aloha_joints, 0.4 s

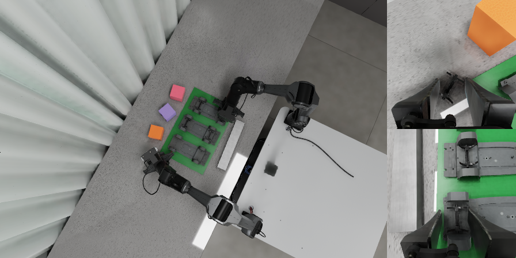R joints 14 103 -77 33 66 -91, 335 -107 23, -1 51 -86, 100 0 -1, 40. L joints -5 124 -106 -15 48 28, 545 210 16, 48 -21 -85, -48 -88 -6, 40. Camera 364 188 1327, 6 -14 -99, -89 -45 1
[-0.081, 2.156, -1.856, -0.266, 0.843, 0.485, 0.40, 0.241, 1.802, -1.336, 0.569, 1.145, -1.592, 0.40]

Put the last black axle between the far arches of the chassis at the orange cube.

[-0.068, 2.170, -1.883, -0.286, 0.889, 0.569, 0.53, 0.241, 1.802, -1.336, 0.569, 1.145, -1.592, 0.41]
